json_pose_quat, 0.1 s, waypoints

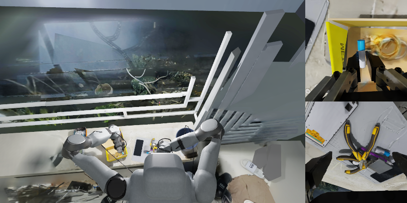R 329 -5 94, 25 12 -96, -60 80 -5, 97. L 341 316 24, -17 -11 -98, -42 91 -3, 12. Camera -83 39 1470, 56 2 -83, 4 -100 1
{"right": {"position": [0.329, -0.005, 0.094], "rotation": [0.139, -0.316, 0.938, 0.019], "gripper": 0.097}, "left": {"position": [0.341, 0.316, 0.024], "rotation": [0.095, 0.211, -0.972, 0.034], "gripper": 0.012}}

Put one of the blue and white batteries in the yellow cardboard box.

{"right": {"position": [0.334, -0.006, 0.085], "rotation": [0.140, -0.317, 0.938, 0.018], "gripper": 0.098}, "left": {"position": [0.341, 0.316, 0.022], "rotation": [0.096, 0.212, -0.972, 0.034], "gripper": 0.025}}
